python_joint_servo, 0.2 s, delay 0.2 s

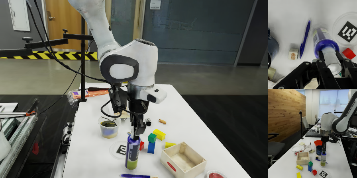R joints 7 15 -2 -140 2 157 -1, 485 40 169, 0 0 -100, -8 100 0, 25. Camera 354 -507 607, 18 90 -41, 98 -15 9
arm.servo_j([0.123, 0.268, -0.038, -2.445, 0.027, 2.732, -0.015])
arm.gripper.move(0.025)

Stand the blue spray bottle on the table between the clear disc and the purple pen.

arm.servo_j([0.132, 0.305, -0.039, -2.420, 0.031, 2.745, 0.007])
arm.gripper.move(0.057)
